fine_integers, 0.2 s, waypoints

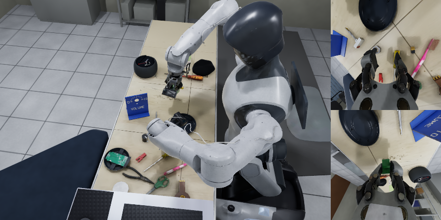R 384 -105 180, 6 -3 -100, 97 -23 7, 21. L 361 141 93, -13 -50 -86, -76 60 -24, 46. Camera 291 835 1122, 9 -64 -76, -99 -15 1
38414,-10455,18007,24103,19127,425,2057,36074,14058,9303,11193,-25015,5957,4566

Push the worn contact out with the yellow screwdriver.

38395,-10574,16630,21054,21964,-178,0,36041,16940,8785,11840,-26390,4538,4536
